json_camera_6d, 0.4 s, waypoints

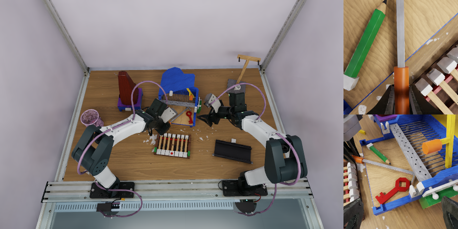R 152 -19 950, -77 -9 64, 46 -76 45, 80. L -30 57 999, 37 17 91, 66 65 -39, 13. Camera 968, -1 -50 -87
{"right": {"position": [0.152, -0.019, 0.950], "rotation": [-0.448, -0.639, -0.625, 0.463, -0.764, 0.450], "gripper": 0.080}, "left": {"position": [-0.030, 0.057, 0.999], "rotation": [0.656, -0.743, -0.129, 0.657, 0.647, -0.387], "gripper": 0.013}}

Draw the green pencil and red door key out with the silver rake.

{"right": {"position": [0.151, -0.018, 0.950], "rotation": [-0.447, -0.641, -0.624, 0.466, -0.762, 0.449], "gripper": 0.080}, "left": {"position": [-0.030, 0.059, 0.989], "rotation": [0.643, -0.747, -0.171, 0.657, 0.652, -0.380], "gripper": 0.000}}
